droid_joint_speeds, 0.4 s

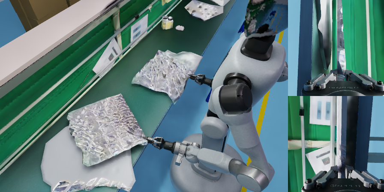R joints -108 65 28 80 109 -5 -51, 305 -356 29, 100 8 0, 0 -1 -100, 15. L joints 110 -75 -21 -91 -114 -19 46, 329 301 57, 98 20 0, 0 0 100, 15. Camera 47 786 1119, 32 -55 -77, -86 -50 0

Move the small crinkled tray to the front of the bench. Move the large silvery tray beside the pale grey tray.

[0.04, 0.14, -0.14, 0.11, -0.12, 0.16, 0.11, 1.00, -0.12, -0.06, -0.04, 0.03, -0.18, -0.20, -0.02, 1.00]
